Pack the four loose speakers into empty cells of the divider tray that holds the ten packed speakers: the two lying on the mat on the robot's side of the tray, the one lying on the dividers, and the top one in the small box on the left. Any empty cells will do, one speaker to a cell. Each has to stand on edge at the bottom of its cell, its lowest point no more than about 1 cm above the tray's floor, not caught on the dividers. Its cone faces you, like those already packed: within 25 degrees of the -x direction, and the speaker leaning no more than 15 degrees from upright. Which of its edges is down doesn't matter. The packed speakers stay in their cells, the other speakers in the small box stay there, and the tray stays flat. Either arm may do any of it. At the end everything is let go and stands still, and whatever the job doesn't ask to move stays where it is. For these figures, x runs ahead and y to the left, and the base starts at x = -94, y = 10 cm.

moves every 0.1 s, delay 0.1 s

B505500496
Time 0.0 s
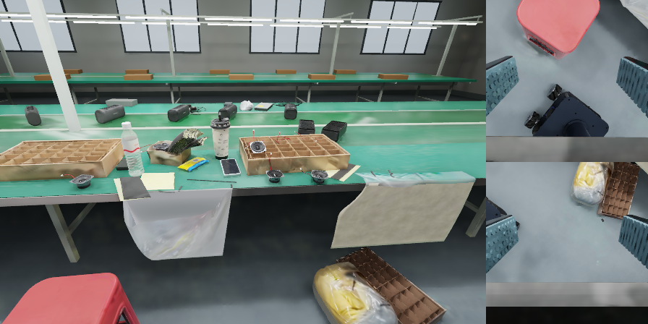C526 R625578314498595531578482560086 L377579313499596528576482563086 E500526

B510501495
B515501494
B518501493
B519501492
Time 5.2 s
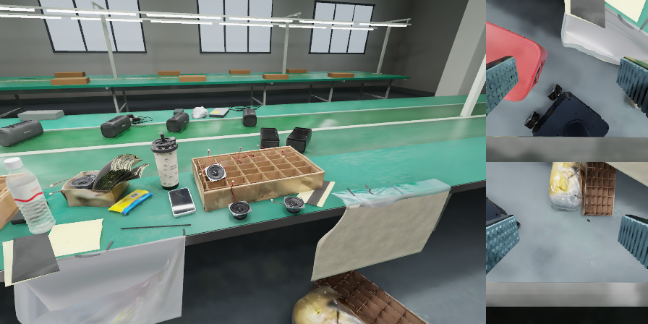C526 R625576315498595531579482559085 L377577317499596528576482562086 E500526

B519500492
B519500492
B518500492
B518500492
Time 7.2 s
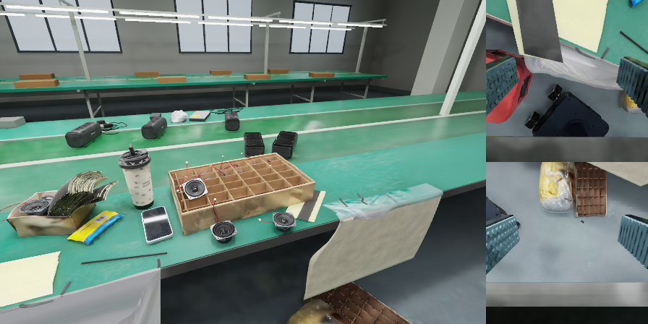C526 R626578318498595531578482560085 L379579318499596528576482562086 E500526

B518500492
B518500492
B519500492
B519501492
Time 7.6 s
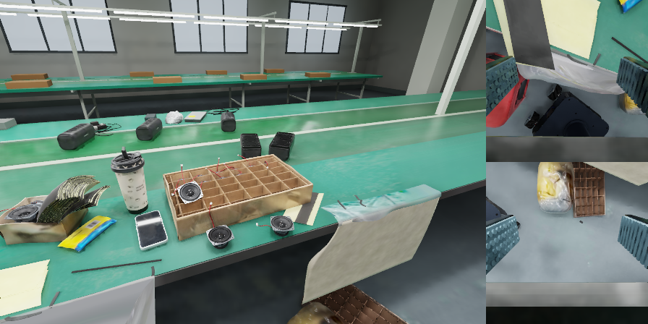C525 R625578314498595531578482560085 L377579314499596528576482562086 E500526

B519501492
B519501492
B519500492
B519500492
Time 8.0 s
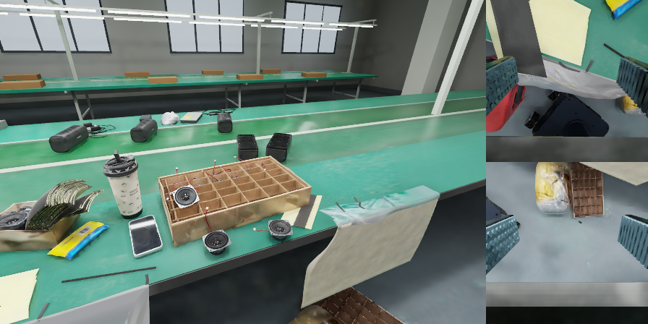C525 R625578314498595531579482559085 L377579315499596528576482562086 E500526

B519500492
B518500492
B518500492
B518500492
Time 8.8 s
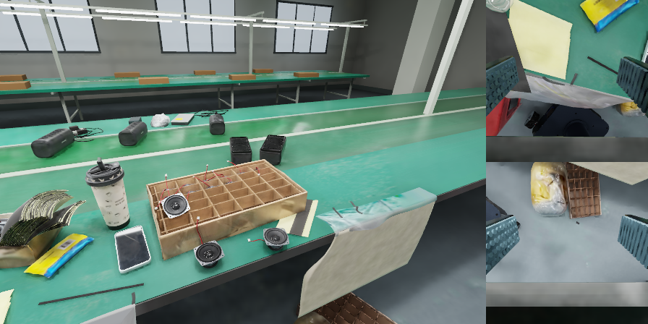C525 R625576313498595531579482559085 L377577317499596528577482561086 E500526

B519501492
B519501492
B518500492
B518500492
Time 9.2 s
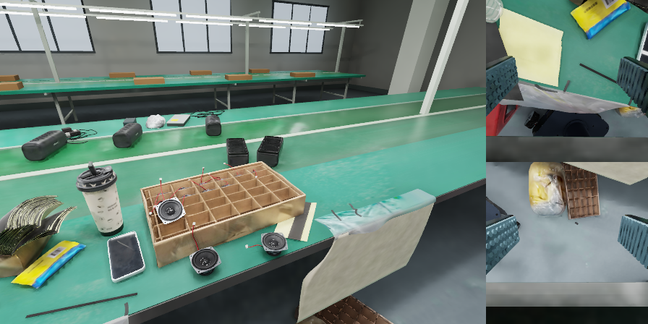C526 R625579315498595531578482560085 L377579315499596528576482563086 E500526

B518500492
B519500492
B519500492
B514500494
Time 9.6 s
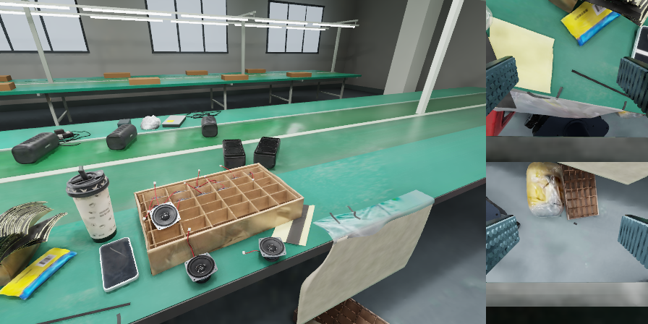C526 R623577313498595531578482560085 L375578313499596528576482562086 E500526

B509500497
hold
hold
hold
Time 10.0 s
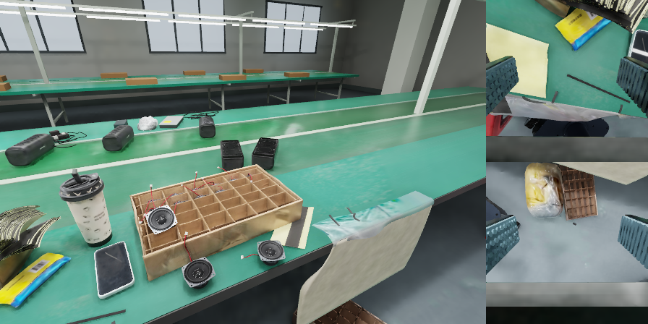C526 R625576316498595531578482560085 L377577314499596528576482563086 E500526

hold
R499500501500499500500
R497498505500496498500
R495496509501493496500
R492495514501489495500
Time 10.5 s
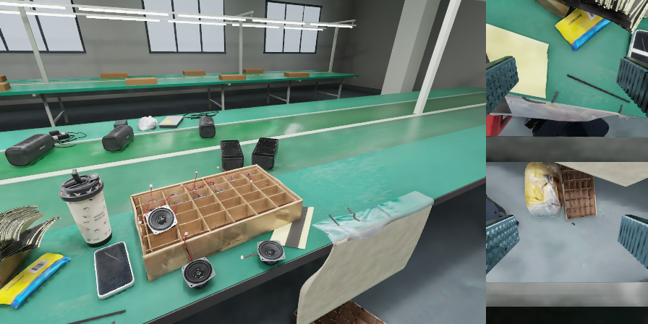C526 R623575318499595531574480564085 L377577314499596528576482563086 E500526

R487494519501486494500
R483494522502483492500
R479493526502479490500
R474493528501477490500
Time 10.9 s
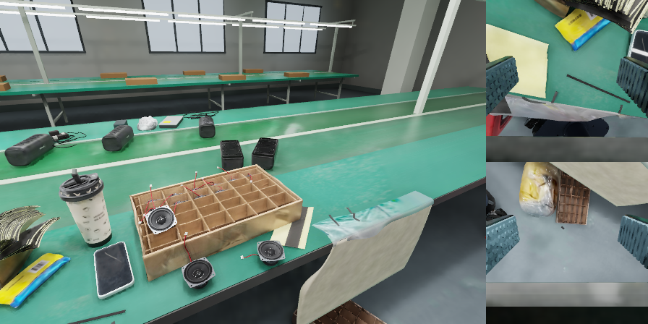C526 R617572327502594533551471581085 L377577314499596528576482563086 E500526

R469495530501475489500
R463497532501473488500
R457499532501471487500
R451501531501469487500
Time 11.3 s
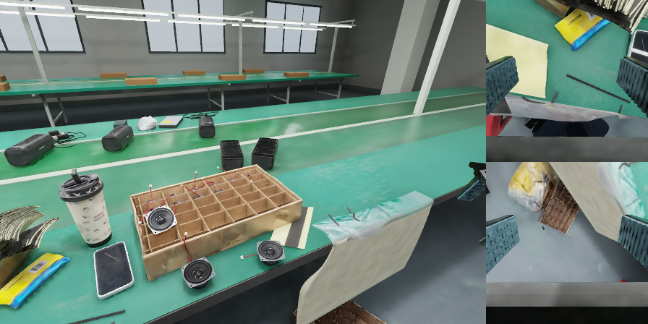C526 R601571340504593536509464593085 L377577314499596528576482563086 E500526

R444505530501467487500
R439509527500466487500
R435512524500465487500
R429516520500464487500
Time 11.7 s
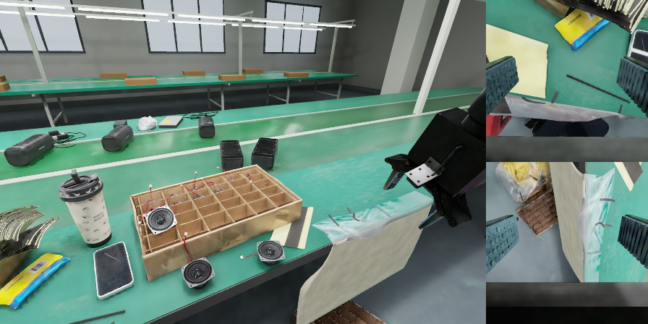C526 R576574352503592539454466582085 L377577314499596528576482563086 E500526

R427519514500464488500
R423523509500464489500
R423525502500464489500
R424527496500465490500
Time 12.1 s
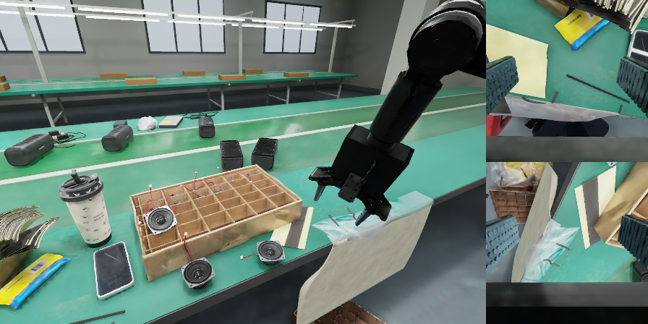C526 R544583357497592540413478544085 L377577314499596528576482563086 E500526

R425528491501466491500
R427529486501468492500
R431529481500470493500
R435529476500471494500
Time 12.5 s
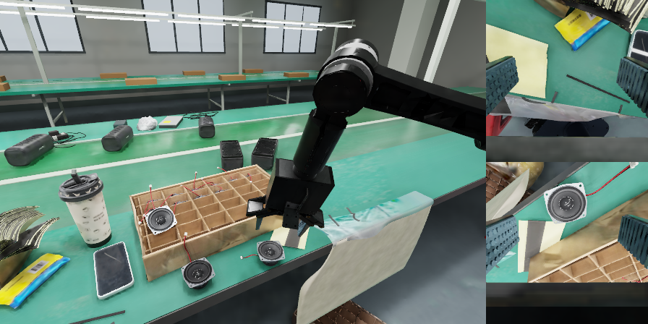C526 R513595352490592537401490496085 L377577314499596528576482563086 E500526

R441526475501473495500
R446524474501475495500
R455521475501479496500
R462518477501483498500
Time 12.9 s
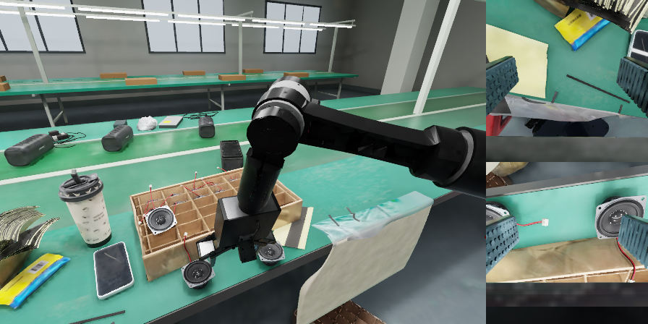C526 R490605341483593534409498460085 L377577314499596528576482563086 E500526

R470514481500486498500
R479510485500490499500
R488506491500495500500
R496502497
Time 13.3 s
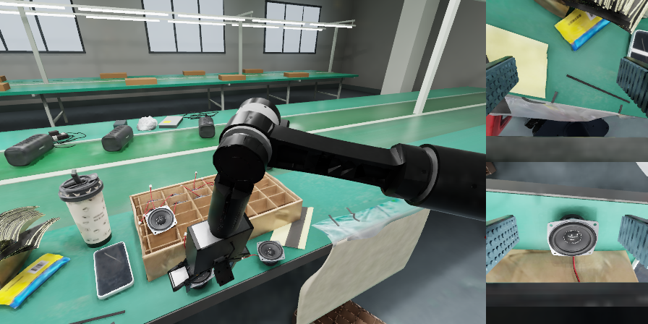C526 R481609335480593531416499446085 L377577314499596528576482563086 E500526

R498501499
hold
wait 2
R498505503500500499500
R497509507
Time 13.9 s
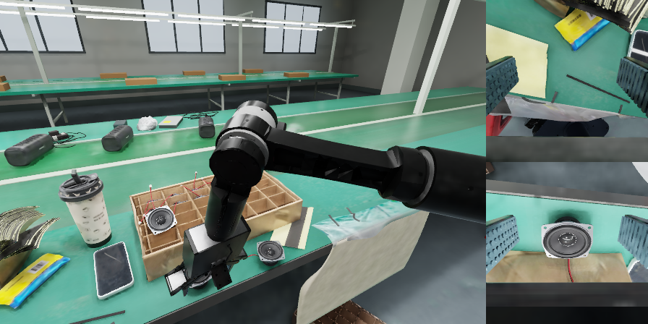C526 R480610336480593531416500446085 L377577314499596528576482563086 E500526

R498507504
R498508504500500499500
R497510507500501498500
R498507504
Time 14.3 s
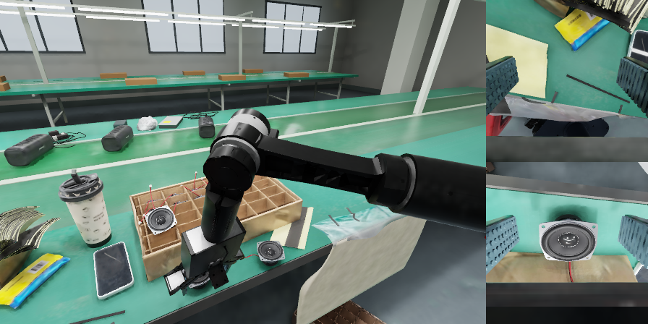C526 R479614338481593531415501447085 L377577314499596528576482563086 E500526

R498509503
R498512504
R498508502
R499505501
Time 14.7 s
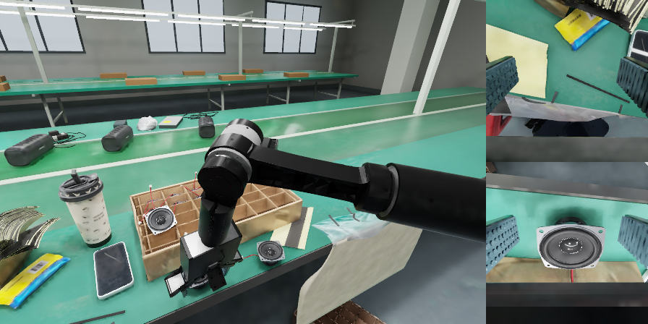C526 R479617339482593531415502447085 L377577314499596528576482563086 E500526

R499504502
R499503501500500500460
R500501500500500500460
R500500500500500500460
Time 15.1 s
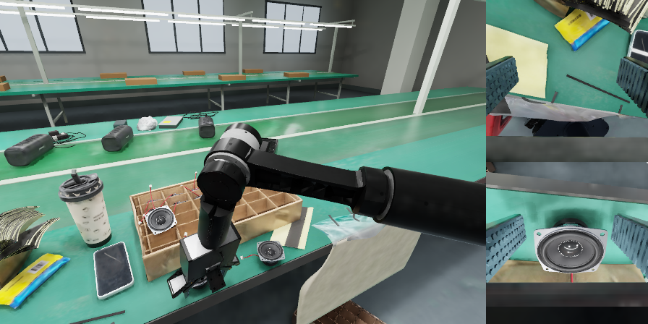C526 R479618340482593531415502447062 L377577314499596528576482563086 E500526

R500500500500500500460
R500500500500500500460
R500500500500500500460
R501492497
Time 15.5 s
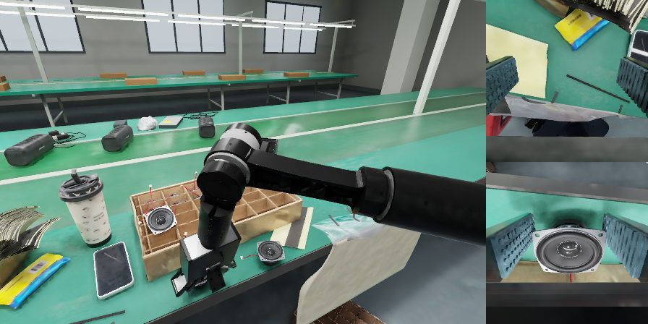C526 R479618340482593531415502447062 L377577314499596528576482563086 E500526

R503484494
R505477491
R507472490
R503467506506502506490
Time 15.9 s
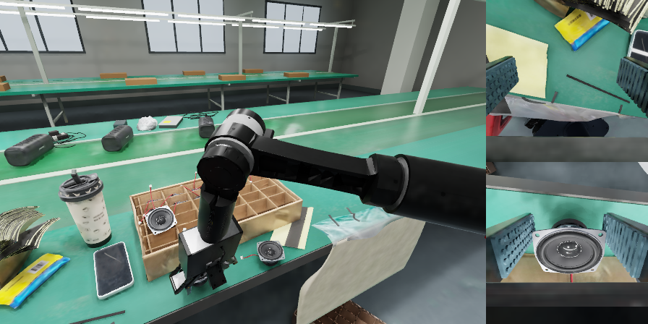C526 R480610336482593531416501447062 L377577314499596528576482563086 E500526

R498463523512504511490
R496464526514505513490
R496466526513506513490
R497469526513505513490
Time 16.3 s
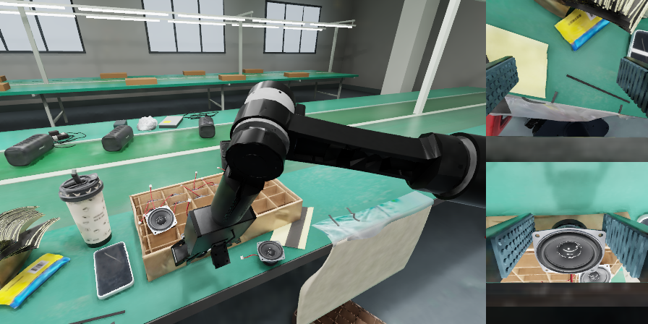C526 R479595345469582549412495453062 L377577314499596528576482563086 E500526

R497470525513505513490
R498473521513505512490
R498474521514505513490
R499486511498517523490
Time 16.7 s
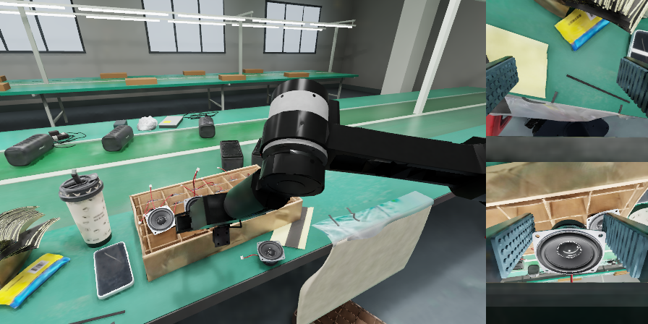C526 R477583356460562567410485459062 L377577314499596528576482563086 E500526

R500497503483529533490
R500500500479531534490
R501499500479531534490
R500500500479531535490
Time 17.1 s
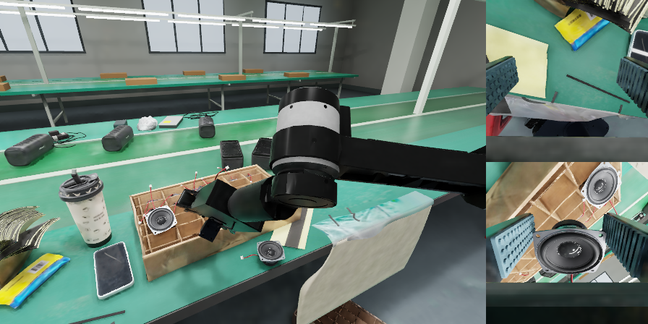C526 R477582356458561567426434514061 L377577314499596528576482563086 E500526

R500500501479531535490
R500500501479531535490
R500500500479531535490
R500500500479531534490
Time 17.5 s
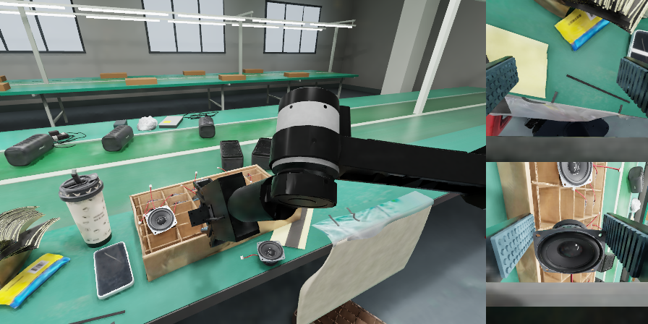C526 R477582356458561568488422562061 L377577314499596528576482563086 E500526

R500500500479531534490
R501499500479531535490
R501500500479531535490
R500500500479531535490
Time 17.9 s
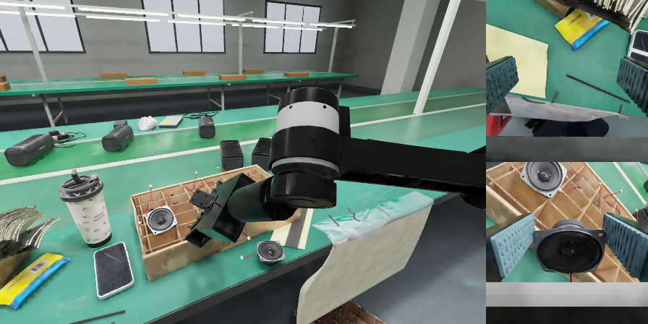C526 R477582356458561568558460571061 L377577314499596528576482563086 E500526

R500500501479531534490
R500500500489517518490
R500499500498503503490
hold
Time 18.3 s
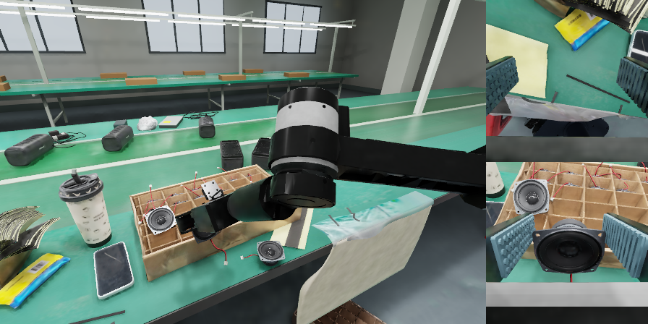C526 R477582356459561568583494556061 L377577314499596528576482563086 E500526

hold
hold
hold
R498499507501500501490
R493496524503501504490
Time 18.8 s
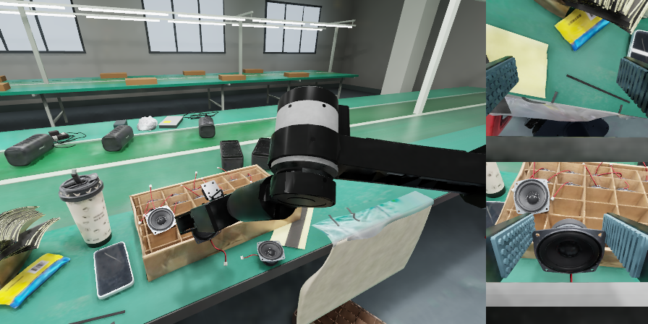C526 R477581358459560568583494555061 L377577314499596528576482563086 E500526

R488494543505502508490
R486495557507503510490
R488500563508504509490
R492506562508503508490
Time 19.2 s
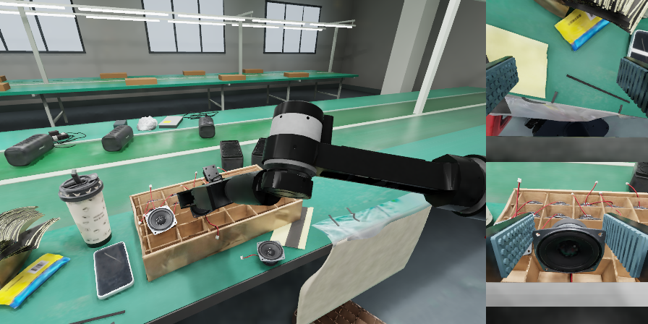C526 R472579381455547576586499551061 L377577314499596528576482563086 E500526

R496511554508502506490
R498513539506502504490
R500511523503501502490
R500505508
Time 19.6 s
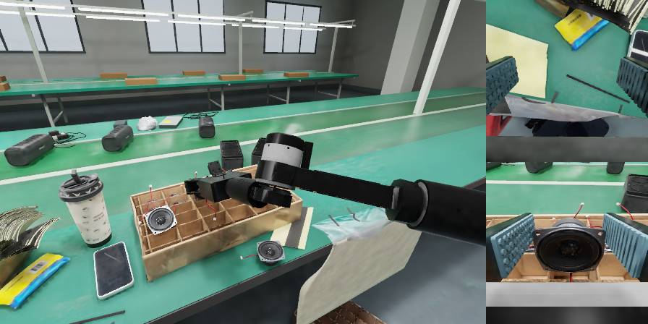C526 R471584398454537581587500549061 L377577314499596528576482563086 E500526

hold
hold
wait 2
R500505501
R500510503499499499490
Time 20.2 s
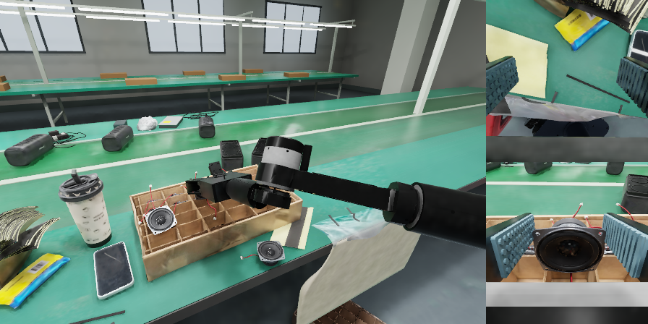C526 R471584399454537581587500549061 L377577314499596528576482563086 E500526

R500512502
R500510501
R500512500
R500514500
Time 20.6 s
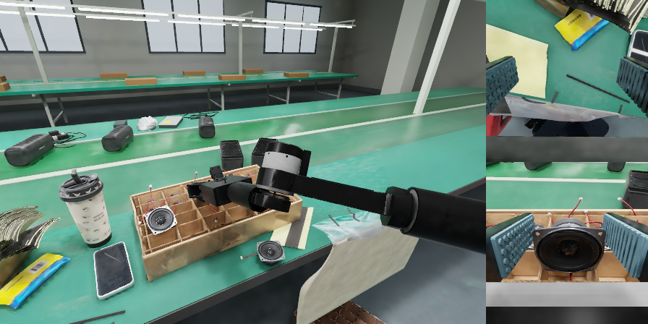C526 R471589400454538580587500550061 L377577314499596528576482563086 E500526

R500514500
R500510500
R500510500
R500513500
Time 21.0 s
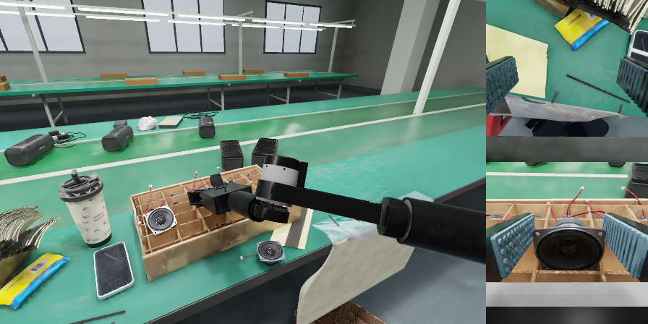C526 R471594400454538580587500550061 L377577314499596528576482563086 E500526

R500513500
R500512499
R500511499
R499508500
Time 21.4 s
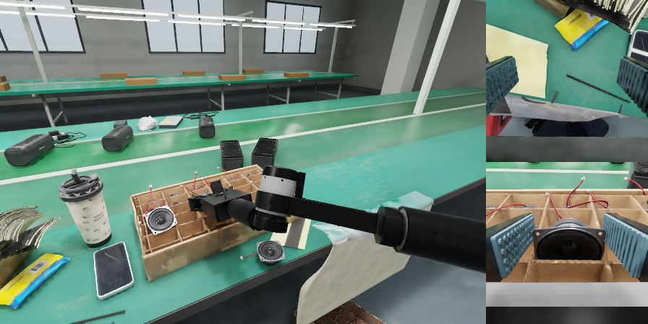C526 R471599400454538580587500550061 L377577314499596528576482563086 E500526

R499505500
R500502500500500500514
R500500500500500500510
R500500500500500500510
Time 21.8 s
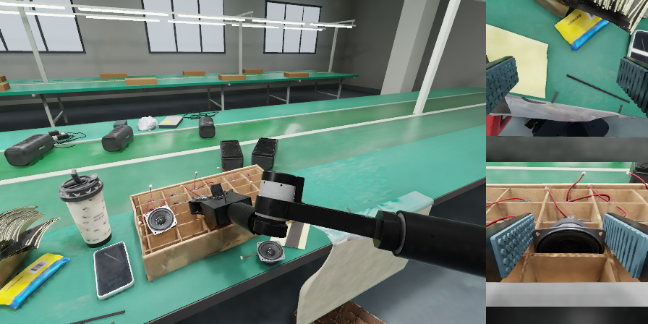C526 R471600400454538580587500550066 L377577314499596528576482563086 E500526

R500500500500500500505
hold
hold
hold
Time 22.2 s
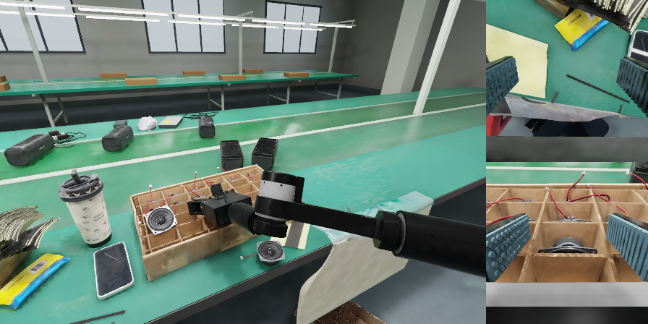C526 R471600400454538580587500550070 L377577314499596528576482563085 E500526

R500494500500500500514
R500488500500500500514
R511473494494504502511
R520461488488507503500
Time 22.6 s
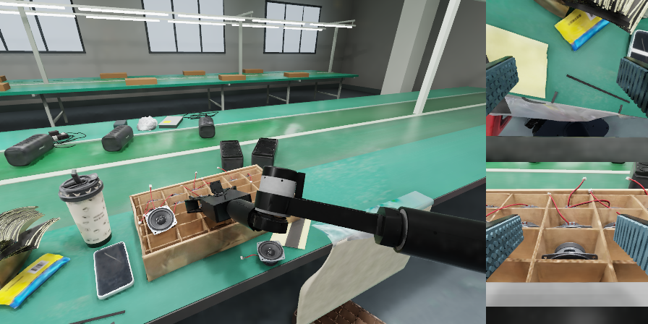C526 R472595398455541579588504548082 L377577314499596528576482563085 E500526

R523457488487507503500
R522458488487507503500
R522463487486508504500
R522464487486508504500
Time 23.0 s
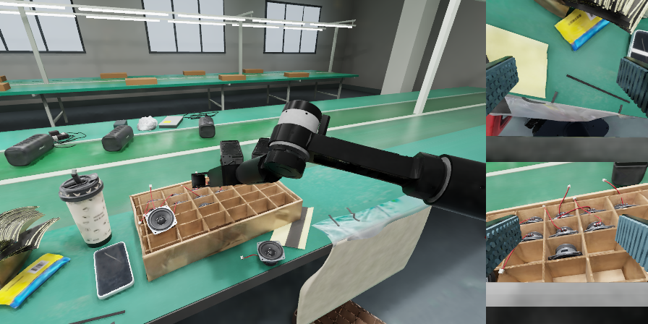C526 R482578392461555574592517536082 L377577314499596528576482563085 E500526

R521466487487507503500
R520468487487507503500
R519468488486507504500
R518469488486507504500
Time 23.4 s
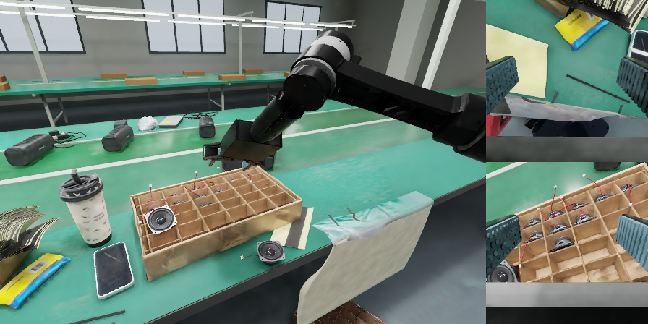C526 R491564387466568565594527521082 L377577314499596528576482563085 E500526

R517472489486508503500
R515475489486508503500
R507486493485521515500
R501496497484536527500
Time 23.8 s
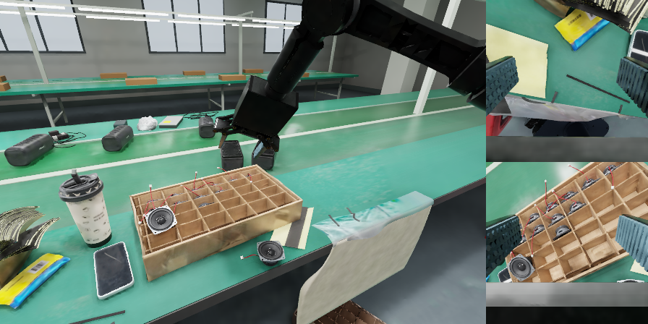C526 R497554384468576556590542493082 L377577314499596528576482563085 E500526

R500501499484539528500
R500500500483540528500
R501499501491521515500
R500500500499503502500
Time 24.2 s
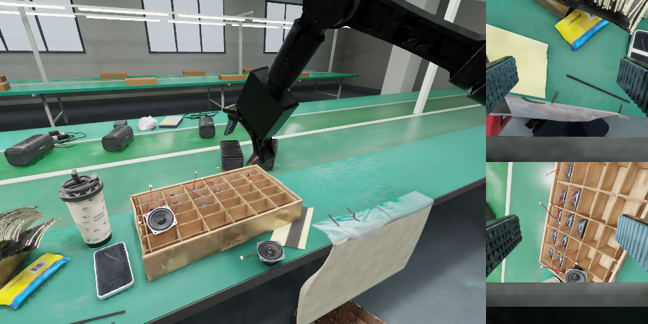C526 R497554384469577556554563444082 L377577314499596528576482563085 E500526

hold
R500501500
R508514499495502502500
R527548495481509506500
R546585485466517510500
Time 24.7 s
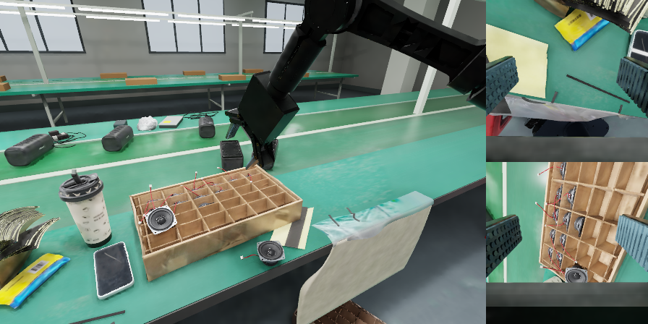C526 R501563382468582548548557434082 L377577314499596528576482563085 E500526

R556605470457522511500
R557604459455523510500
R547584456461519507500
R530550468475512503500
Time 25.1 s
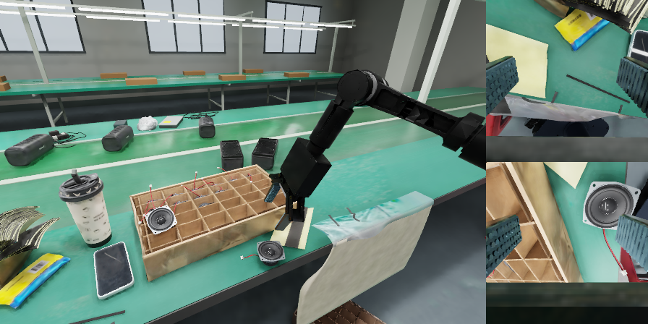C526 R524605367464593502515508402082 L377577314499596528576482563085 E500526

R512520488490504501500
R502504497
hold
hold
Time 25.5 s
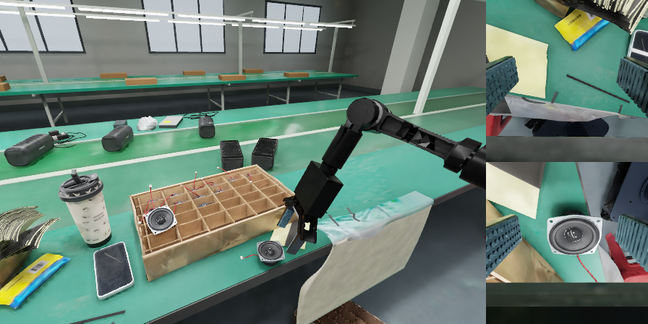C526 R527610364463593495512500401082 L377577314499596528576482563085 E500526

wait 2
R499506498501500500500
R498511497502500499500
R497513496
R498510497
R497511499
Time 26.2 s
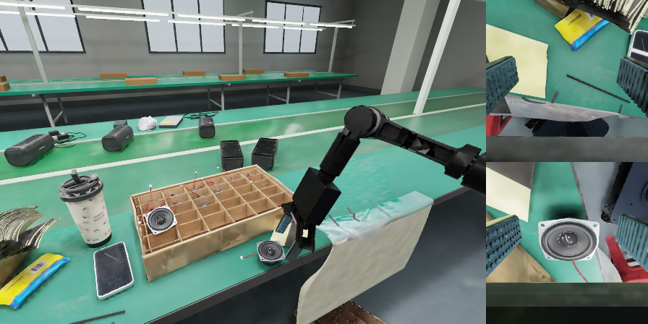C526 R526614362464593496512501401082 L377577314499596528576482563085 E500526

R495512500
R496508500
R498505500
R498505500
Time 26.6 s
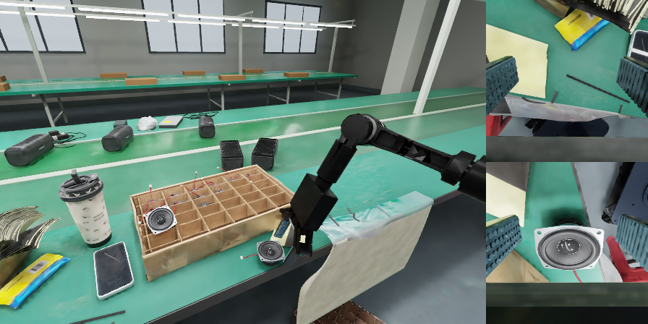C526 R525618362464593497512501401082 L377577314499596528576482563085 E500526

R499503500501501500460
R500500500501501500460
R500500500500500500460
R500500500500500500460
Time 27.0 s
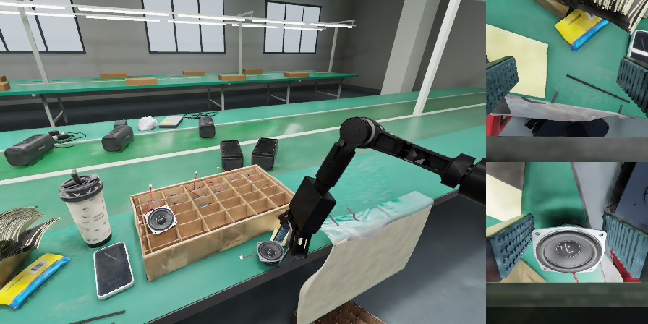C526 R524619362464593497511502401062 L377577314499596528576482563085 E500526

R500500500500500500460
R500500501500500500460
R500490500
R500480500
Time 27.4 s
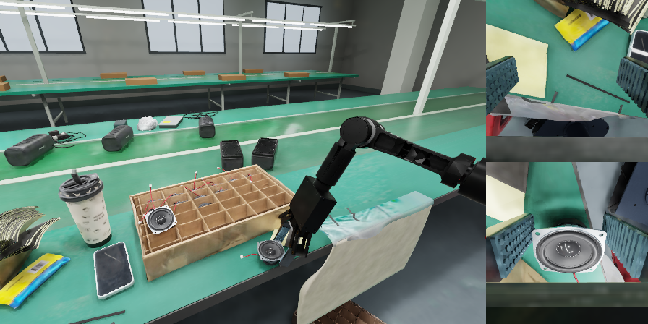C526 R525617362464593498511502401062 L377577314499596528576482563085 E500526

R497477503506494497490
R495480506511489494490
R494480508513488493490
R494481508513488493490
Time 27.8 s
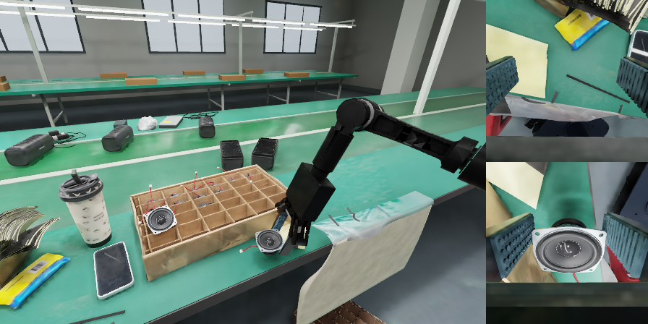C526 R523608364470595506524513404062 L377577314499596528576482563085 E500526

R494482508513488493490
R493483507514488493490
R494484508514488493490
R494485508513488493490
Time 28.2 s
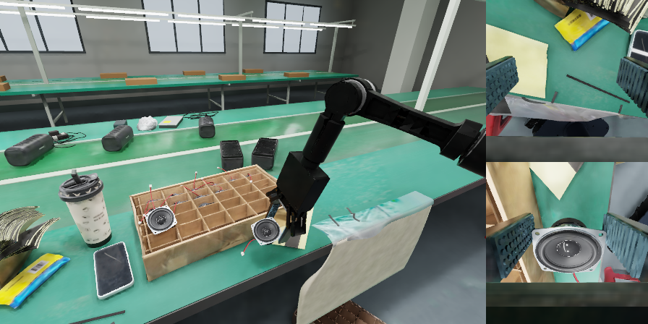C526 R521601367478595520543528414062 L377577314499596528576482563085 E500526

R494485508513488494490
R494485508513488494490
R494485508513488493490
R494486507513488493490
